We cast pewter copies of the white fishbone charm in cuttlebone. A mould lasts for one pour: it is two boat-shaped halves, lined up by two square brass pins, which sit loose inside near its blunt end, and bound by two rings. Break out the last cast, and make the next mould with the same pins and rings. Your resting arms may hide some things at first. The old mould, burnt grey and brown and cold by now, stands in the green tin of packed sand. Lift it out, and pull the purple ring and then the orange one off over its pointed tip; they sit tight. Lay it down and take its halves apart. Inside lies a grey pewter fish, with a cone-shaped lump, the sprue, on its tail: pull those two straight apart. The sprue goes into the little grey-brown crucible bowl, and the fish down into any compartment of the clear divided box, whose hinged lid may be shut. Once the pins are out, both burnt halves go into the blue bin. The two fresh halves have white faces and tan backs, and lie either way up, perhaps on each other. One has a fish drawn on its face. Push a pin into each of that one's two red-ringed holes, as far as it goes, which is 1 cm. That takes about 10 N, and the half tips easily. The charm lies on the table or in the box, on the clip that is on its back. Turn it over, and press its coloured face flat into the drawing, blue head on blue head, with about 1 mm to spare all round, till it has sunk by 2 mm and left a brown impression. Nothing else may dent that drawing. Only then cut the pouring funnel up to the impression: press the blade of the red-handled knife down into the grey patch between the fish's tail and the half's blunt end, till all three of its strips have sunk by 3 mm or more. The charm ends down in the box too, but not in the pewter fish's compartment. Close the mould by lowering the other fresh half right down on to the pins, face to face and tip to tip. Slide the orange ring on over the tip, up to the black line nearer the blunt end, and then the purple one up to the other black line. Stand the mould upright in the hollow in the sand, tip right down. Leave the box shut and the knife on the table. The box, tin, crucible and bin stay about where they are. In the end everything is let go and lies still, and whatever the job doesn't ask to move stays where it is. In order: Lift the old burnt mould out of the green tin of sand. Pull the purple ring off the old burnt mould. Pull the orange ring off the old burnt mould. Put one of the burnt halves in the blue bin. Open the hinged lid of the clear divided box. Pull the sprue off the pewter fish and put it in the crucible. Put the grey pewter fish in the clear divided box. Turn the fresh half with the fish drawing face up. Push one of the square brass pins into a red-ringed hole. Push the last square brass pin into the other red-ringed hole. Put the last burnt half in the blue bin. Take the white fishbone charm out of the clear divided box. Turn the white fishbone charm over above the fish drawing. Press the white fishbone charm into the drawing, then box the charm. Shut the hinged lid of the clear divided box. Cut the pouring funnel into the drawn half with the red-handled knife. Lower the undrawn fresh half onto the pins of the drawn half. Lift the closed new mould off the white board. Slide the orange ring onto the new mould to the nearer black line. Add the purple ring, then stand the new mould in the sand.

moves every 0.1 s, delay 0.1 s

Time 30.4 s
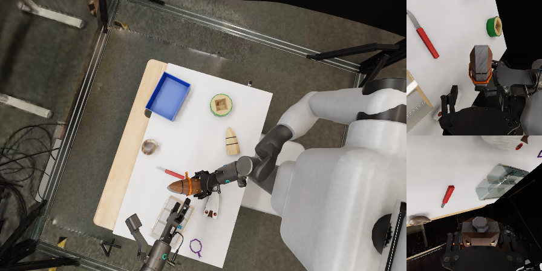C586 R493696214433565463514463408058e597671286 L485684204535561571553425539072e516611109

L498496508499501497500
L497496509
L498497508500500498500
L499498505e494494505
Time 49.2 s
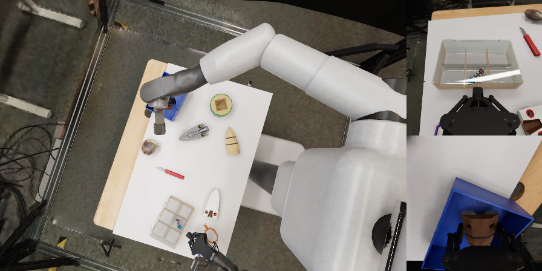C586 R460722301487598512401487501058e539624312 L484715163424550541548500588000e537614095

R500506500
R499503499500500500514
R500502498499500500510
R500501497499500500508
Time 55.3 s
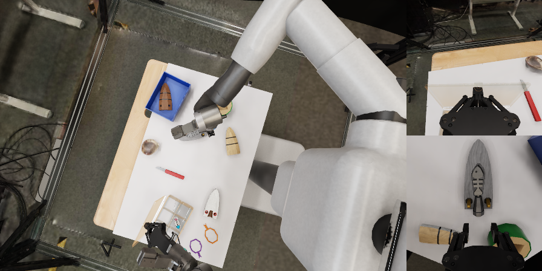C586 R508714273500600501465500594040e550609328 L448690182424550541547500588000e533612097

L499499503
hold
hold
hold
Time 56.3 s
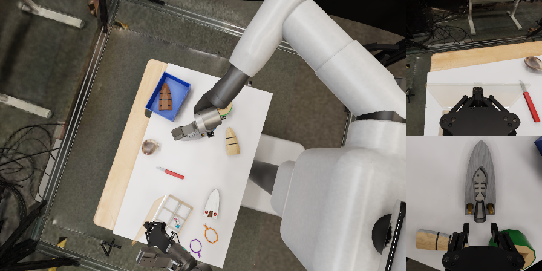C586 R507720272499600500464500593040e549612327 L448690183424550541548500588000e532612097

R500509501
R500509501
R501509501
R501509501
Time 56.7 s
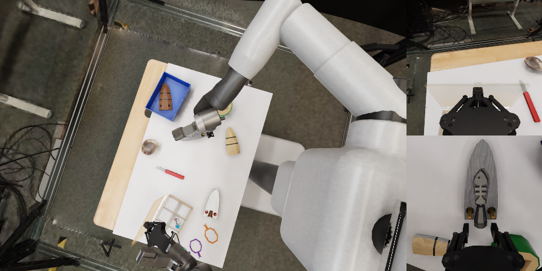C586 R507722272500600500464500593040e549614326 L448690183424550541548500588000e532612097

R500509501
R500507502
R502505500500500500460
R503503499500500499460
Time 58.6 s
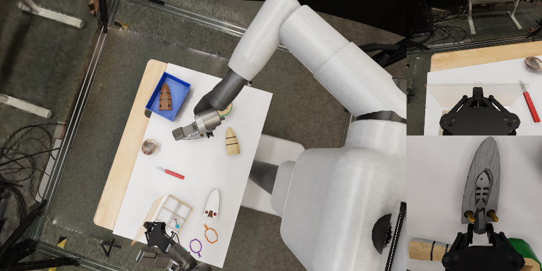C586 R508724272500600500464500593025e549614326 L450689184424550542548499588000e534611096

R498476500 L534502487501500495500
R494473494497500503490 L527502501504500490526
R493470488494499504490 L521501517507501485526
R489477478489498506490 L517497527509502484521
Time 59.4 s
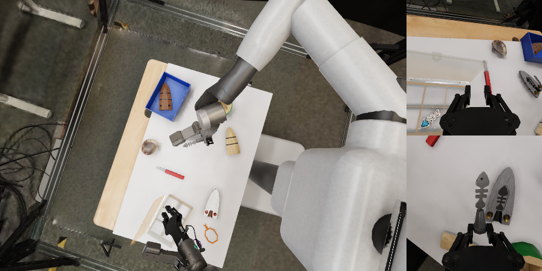C586 R502710257488596474458519589025e555612331 L469689198450565557544462582025e534610096

R489493469484497507490 L516498530509502483500
R488492469485497508490 L516497531509503484500
R487493471485498508490 L515498531509503484500
R492495483491499505490e505511500 L509499518505502491500
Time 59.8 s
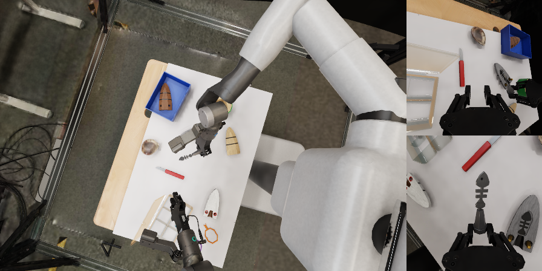C586 R498707244480586452451533580025e557615332 L476689210469567567534442574025e530612098

R493497486493499504490e504512499 L507499515505501492500e495510505
R491495482491498505490 L510500517506501489500e495511506
R491495482491498505490 L511501519505501490500
R493497490495499503490 L506501511503501494500
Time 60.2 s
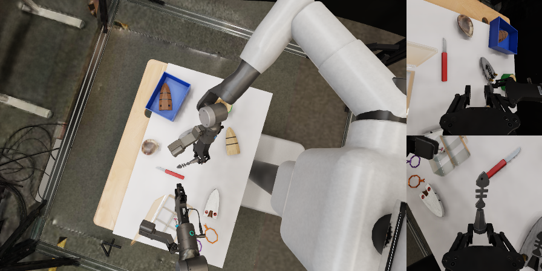C586 R496705237477578442447540575025e558619331 L480688217479566572527433569025e527615101

R494497491495500502490 L503501504
R493496490495499503490
R494497491495499503490
R494497492496500503490
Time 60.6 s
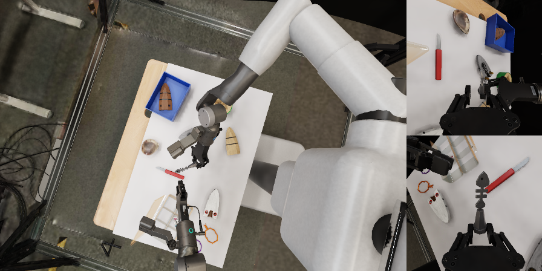C586 R495704234476573436444543571025e558621330 L480688218480565573526431568025e526616102

R495498493497500503490
R495497492497499503490
R495497493496499502490
R495497494497500502490
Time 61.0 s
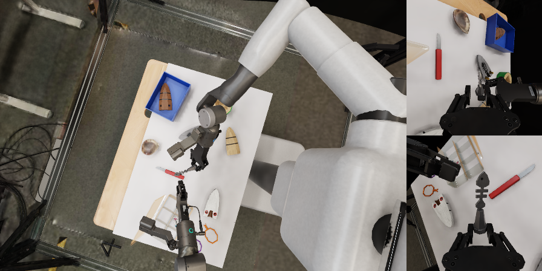C586 R494704230475569433443545568025e558622330 L480688218481565573526431568025e526616102

R496499498
R497499499
R497498500
R497498500
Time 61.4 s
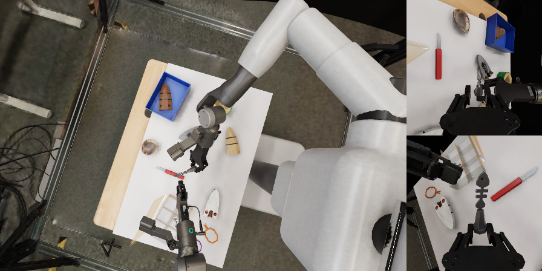C586 R494704230474569432442546568025e558623330 L480688218481565573526431568025e526616102

R497498500
R497499500
R498499500
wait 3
L499505507499498498500
L497509512499496497500
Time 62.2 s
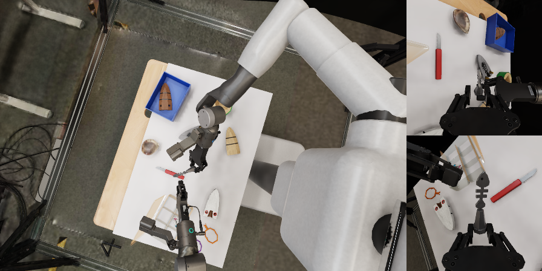C586 R493703230474568432442545568025e558623330 L480689219481566573524432569025e525617103

L497509514499496497500
L497509511499497498500
L498506508499498499500
L498505505
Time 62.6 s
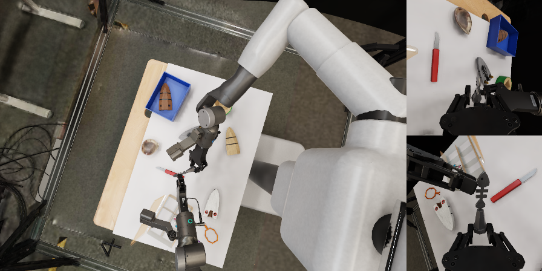C586 R493703230474568432442545568025e558623330 L479692224480567571519432570025e522620106

L498505504
L498506504
L498506505
L498505505
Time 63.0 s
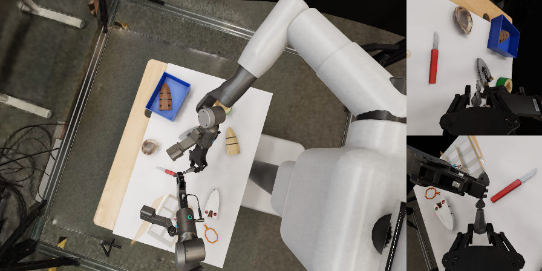C586 R493703230474568432442545568025e558623330 L479694226480567571519432570025e520622107

L498504503e501508503
L498503500500500500475e502507501
L499501500500500499475
L499500500500499500485
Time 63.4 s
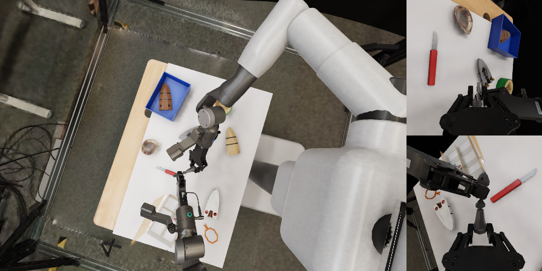C586 R493703230474568432442545568025e558623330 L479695227480568571519431570003e520624109

hold
hold
hold
hold
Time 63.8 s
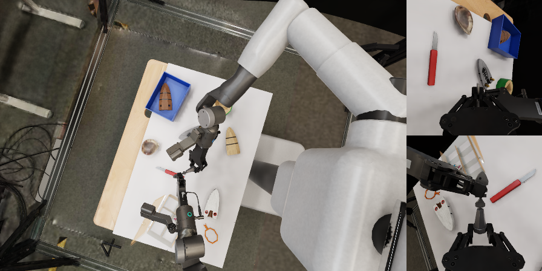C586 R493703230473569432442545568025e558623330 L479695227480568571518432571003e520624109

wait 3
R503502501 L496497498
R506504502 L493495497
R508505503 L490494496
R511508503 L488494494
R512511504 L485493493
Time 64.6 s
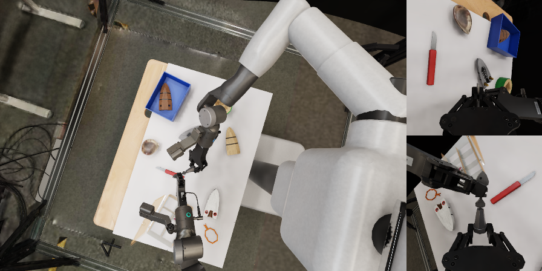C586 R493702230471567431441545568025e559622330 L479694227482568571519431570003e520624109

R514513505 L483493493
R514513505501499497490 L482492492
R516515505502499496490 L480492491500497502498
R518517506502499496490 L478491490500497503498
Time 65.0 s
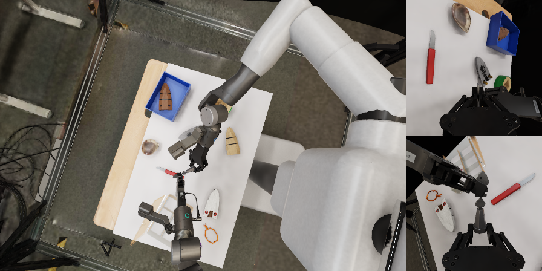C586 R493702230470566430441545567025e560622331 L479694227485568572519431570003e520624109

R519518507502499496490 L476490490500497503498e504501497
R518519506503499495490 L476491490500496504498e504501497
R518520506504499494490 L476493491500495504498
R519520506503499494490 L476494491500495504498
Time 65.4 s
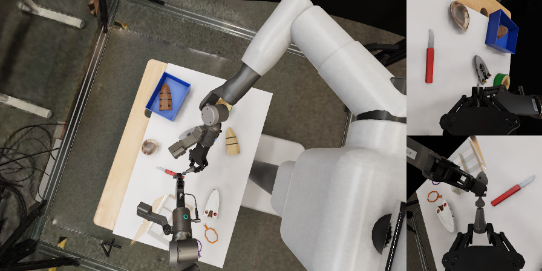C586 R493701230469565430440544567025e560622331 L479693227486568572519430569003e520624109

R519520506503499494490 L477493491500495504498
R519520506503499494490 L477493491499495504498
R519519506503499494490 L477493491499495504498
R519519506503499494490 L477493491500495504498
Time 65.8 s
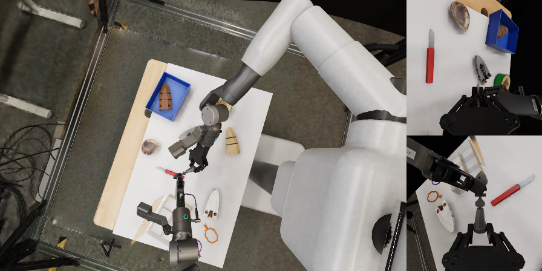C586 R493701230469565430440544567025e560623331 L479693227486568572519431570003e520624109

R518519506503499495490 L476493492500495504498
R518519506503499495490 L476493491500495504498
R519520506505500495490 L476493491498494504498
R519520506506501495490 L476493491497493503498
R520520506506501495490 L475492492496493503498
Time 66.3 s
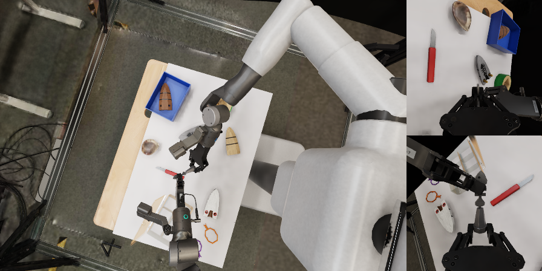C586 R493701230468566432441542569025e561623331 L479693226485570570517432571003e520624109

R520520507506501495490 L476491493496493503498
R520519507506501495490 L477491494496493503498
R508505501504502500490 L494497497496497499498
R502500499503502501490 L500499500496498498498
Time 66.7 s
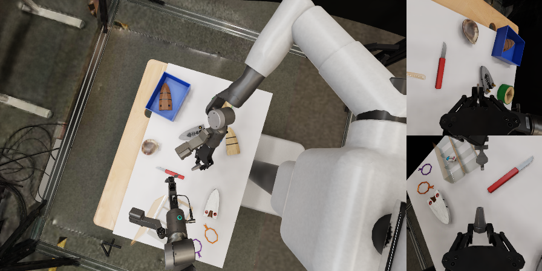C586 R498707232469572438444539573025e561623331 L472691223478574564512437577003e519624109

R502500499503503501490 L500498502497498499498e500509504
L500499502e501509503
R503500498 L502501502
L502501501
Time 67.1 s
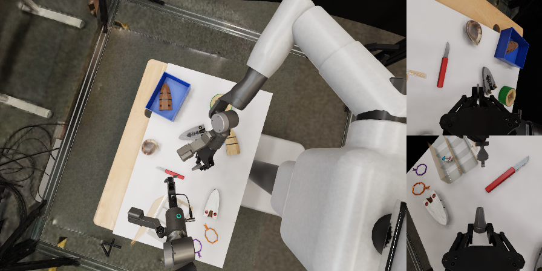C586 R499707232467573441446536576025e561623331 L471690223477576562510439579003e519625110

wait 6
R486501505504501499490 L502503495498504500498
R471502510507503498490 L503505491496509500498
R461500513509504499490 L500505487496511501498
R475500508506502500490 L497502490497506501498
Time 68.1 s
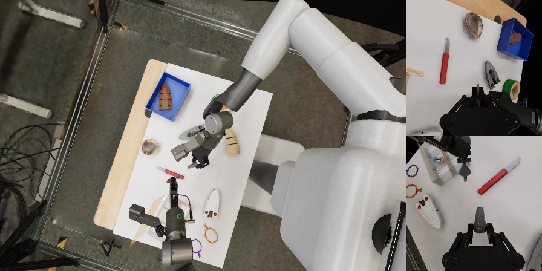C586 R492708235467578447449533580025e558623329 L474692223484577561518441579003e518625110

R476500507506502500490 L497504487497505501498
R471502511508503498490 L498505484496508501498e503501498
R461500513509504499490e481502484 L498506481495510501498e503501498
R474499508506503500490e489504490 L496503488497505501498
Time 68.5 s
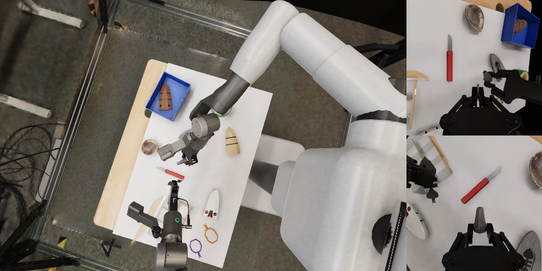C586 R480709240467584458453524585025e550622324 L474694218492581559531446578003e518625110

R476500507505503499490 L498503489497505501498
R473504510508503498490 L500504487496508501498
R462501513510504499490 L499505485496510501498
R476499508506502500490 L498504490497506501498
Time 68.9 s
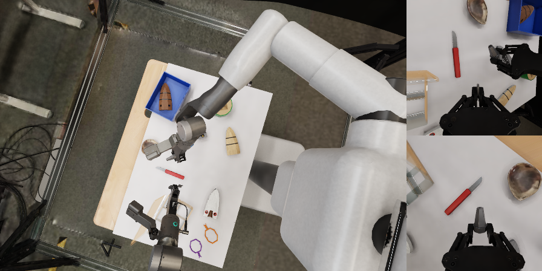C586 R469710243467589468458516589025e544623319 L475695214498583555541450577003e518624111

R476499508505503499490 L498503490497506501498
R470502512508504498490 L501504489496509501498
R462500513510504499490 L501505488496510500498
R475499508506502500490e488503482 L501503494498506500498
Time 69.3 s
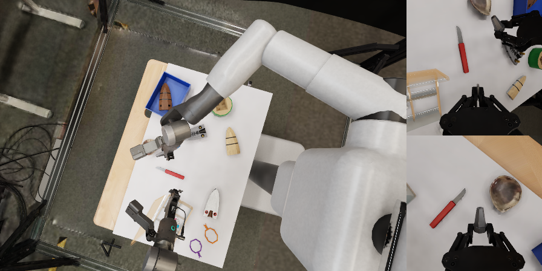C586 R458711247468592479462508592025e537622311 L476697210503586551550454574003e517624111

R476500509506503499490e489503481 L500503493498506501498
R471503511508504498490 L502504491496510501498
R464501512509504498490 L502505488496511500498
R476499509506503499490 L500502494498507500498
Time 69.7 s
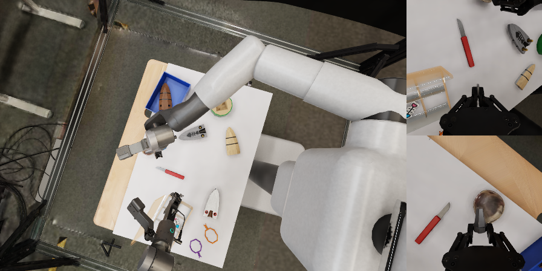C586 R449711250469594487466501594025e532622303 L476699207508588547558458570003e516623112

R491499506503501500490 L501504490496509501498e492488503
R499501502 L503506486495514501498e489485505
R500500501 L502507482493516501498
L502507482493517501498
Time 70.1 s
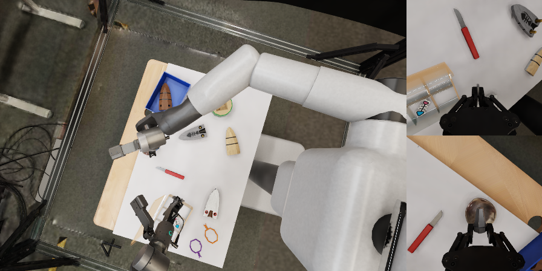C586 R445711252469595491467498595025e529621298 L477702200515591538572464560003e513619114

L504507484494517501498
L503507483494516501498e488479508
Re498493500 L503507482493517501498e486475509
Re498492500 L501507480493518502498
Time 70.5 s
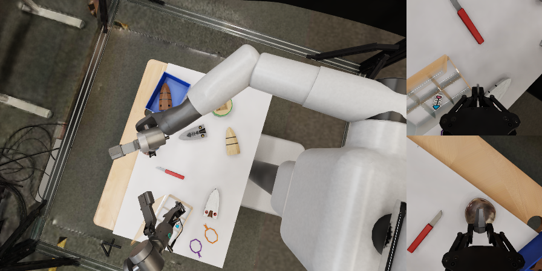C586 R446711252470595491467498595025e529621298 L479705193522595524585469543003e509614117

L502506483494516501498
L502505486495512501498
L501504489496510501498
L501502494498506501498e495487506
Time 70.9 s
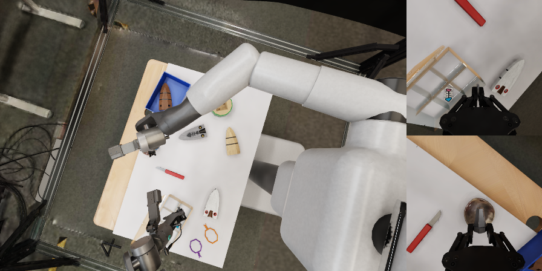C586 R445711252469595492467497594025e529620298 L480707188524596514592473529003e505609120

L501502495498505500498e495487506
L500502493497506501498
L500502493497507501498
L501502493498507500498
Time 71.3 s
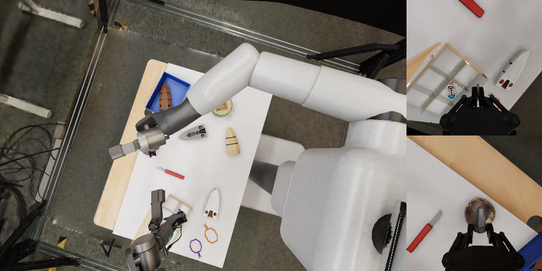C586 R445711252469595492467498594025e529619298 L481708185524597508595475521003e504605122

L502502493498507500498
L501502495498504500498
Re498495500 Le497493504
Re498495500 Le498494503
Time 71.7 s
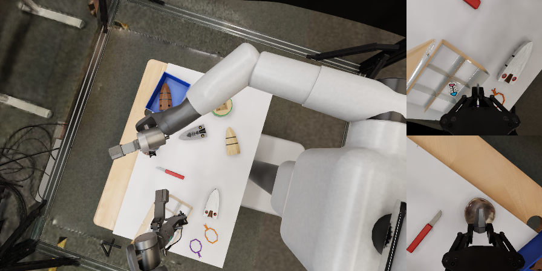C586 R446711252469595491467498594025e529619297 L482709184525597504596475516003e503604124

L498499499
hold
hold
hold
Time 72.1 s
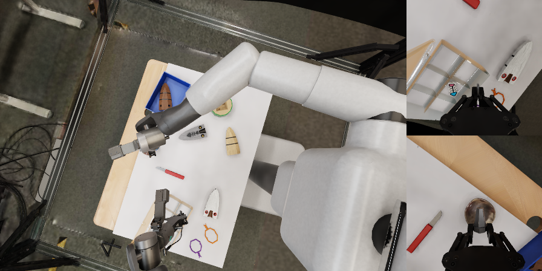C586 R445711252469595492467498594025e528618297 L481709183524597504596475516003e502602124

hold
hold
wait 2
R499505501 L501512500500502500498
R499510502 L502521501500504500498
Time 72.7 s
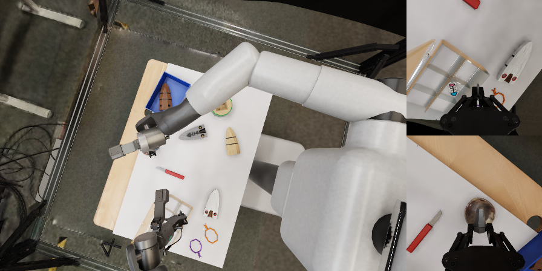C586 R445711252469595491467498594025e528618297 L481710184524597504596476515003e502603125

R500510504 L503518500500503500498
R501513503 L502515500
R500515501 L500515499
R501516501 L501515500
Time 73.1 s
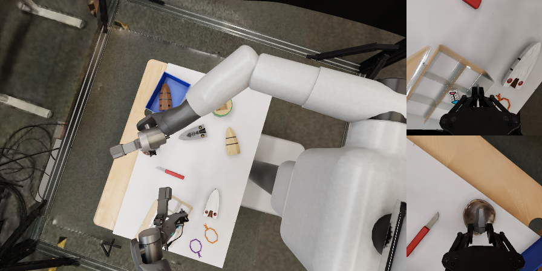C586 R445715253469595491467498594025e528620296 L482716184524597504596476512003e501606126

R501510501 L501509500
R501505502500501500514 L501507501
R500502501500501500510 L500508501
R501501501500500500508 L500509501
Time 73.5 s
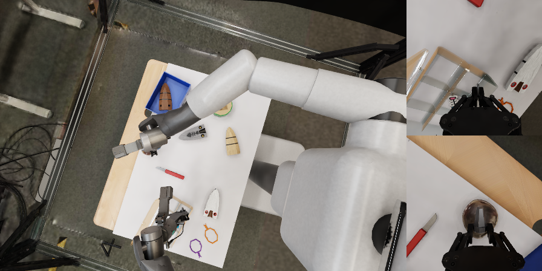C586 R445718253469595491467498594034e528621295 L482721184524597504596476512003e501608128

L500508500
L500508501
L500507501
L501504501500501500514
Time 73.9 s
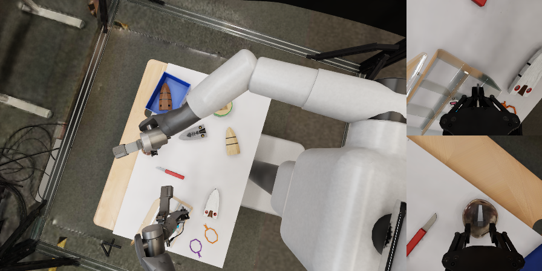C586 R445718253469595491467498594034e528621295 L482724183524597504596476512003e500610129

L500501500500501500510
L500501500500500500508
hold
hold
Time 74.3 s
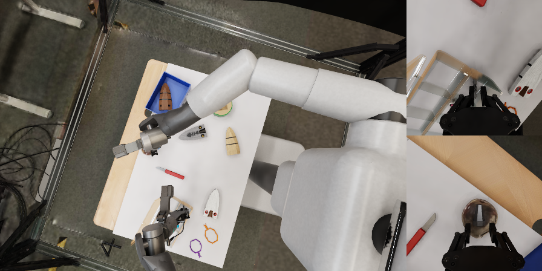C586 R445718253469595491467498594034e528621295 L482724184524597504596475512012e500610129

hold
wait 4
R512491499500495500538 L500487500
R525481499500489500538 L500474500
R532484500500485500526 L499470499
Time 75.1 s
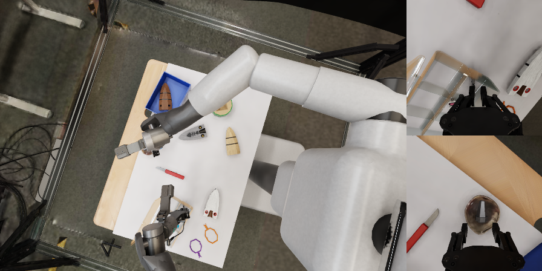C586 R450715253470595489461498592065e530620300 L482719185525597503596475511012e500608128

R536494498500484500508 L498472496
R531501499500487500500 L498479496
R530501499500487500500 L498490496
R533500499500485500500 L499498496
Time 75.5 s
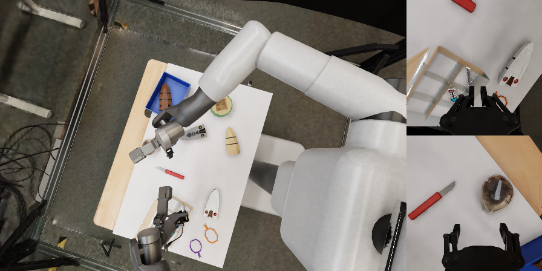C586 R463714252472594483443498582072e535615310 L482711185524597504596476511012e501604126

R530501499500487499500 L500500496
R530501500500487499500e512497516 L500500495
R533500500500485500500e514497517 L499500496
R530501499500488500500 L499500496e500494501
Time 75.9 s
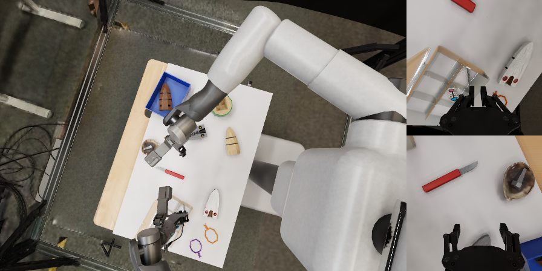C586 R475714251477594477427499569072e539612316 L482711185524597504596476511012e501603126

R530501498500488500500 L499500497e499493502
R533500499500485500500 L498500498
R530501501500487499500
R530501501500488499500
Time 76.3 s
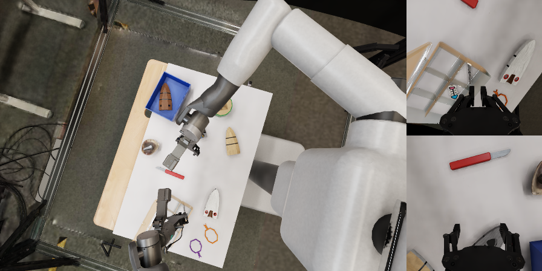C586 R488715250482594473416499554072e543610321 L481711183524597504596476512012e501602126

R533500500500486500500
R530501500500487500500
R530501500500487500500e510497509
R533501500500485500500e510498509
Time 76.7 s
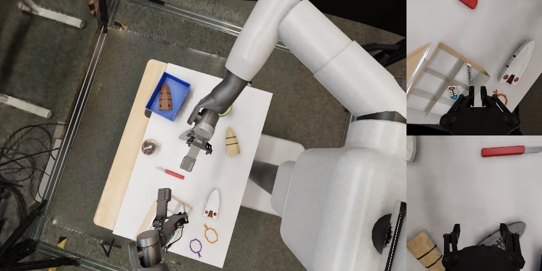C586 R499715250487594470407499537072e546607324 L482711184524597504596475512012e501602126

R531501499500488499500
R531501500500488499500
R533500500500485500500 Le498495503
R530501501500488499500 Le498494503
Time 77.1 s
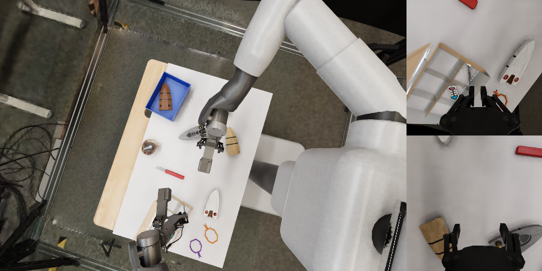C586 R513715249494594467401499517072e549606327 L482711184524597504596475512012e501601126

R530501500500488499500
R529501501500487500500e509502507
R529501500500488500500e510505507
R517501499500494500500
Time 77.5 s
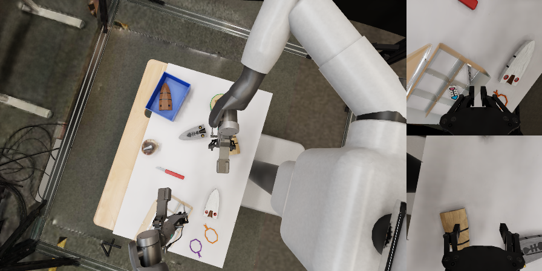C586 R524716249499594466400499500072e551604329 L482711184524597504596476512012e501600127

R514500499500495500500
R515501501500494500500
R515501501500494499500
R511501501500495499500e507506504
